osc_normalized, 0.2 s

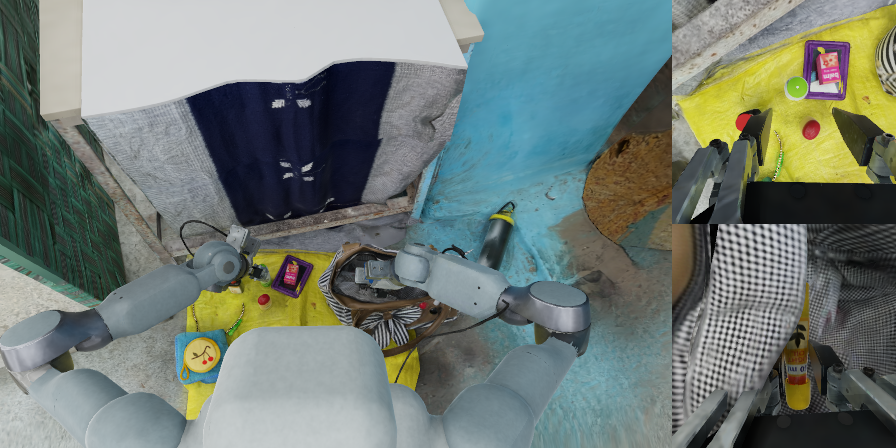R 441 -125 91, 12 32 -94, 99 -1 13, 23. L 461 177 189, 29 -12 -95, -35 -94 2, 56. Camera -2 -21 1483, 42 -1 -91, -1 -100 1

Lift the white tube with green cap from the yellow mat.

[0.002, -0.002, 0.000, 0.001, -0.001, 0.006, 1.00, 0.005, -0.006, 0.002, 0.001, 0.002, -0.004, -0.11]
